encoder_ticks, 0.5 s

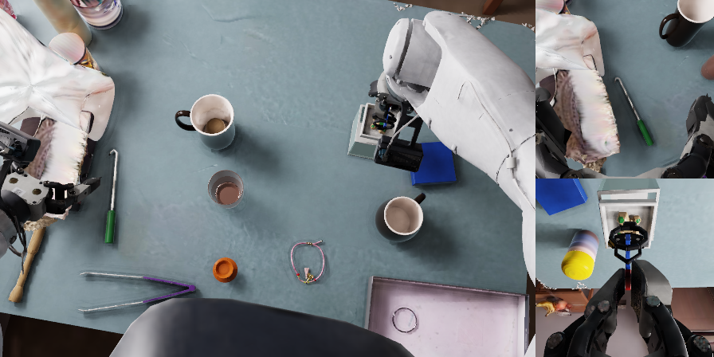R joints 26 -79 -50 -62 -122 -32 -50, 551 -155 190, 10 -1 -99, 6 100 -1, 5. L joints 109 -79 -123 -133 51 -29 -61, 354 353 221, 78 -21 -59, -26 -97 1, 120. Camera 189 -6 1039, 23 4 -97, 17 -99 0
2344,1155,1475,1348,664,1680,1476,5,3294,1144,650,539,2624,1716,1354,120

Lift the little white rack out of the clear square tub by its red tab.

2343,1181,1549,1314,812,1436,1607,0,3294,1144,650,539,2624,1716,1354,120
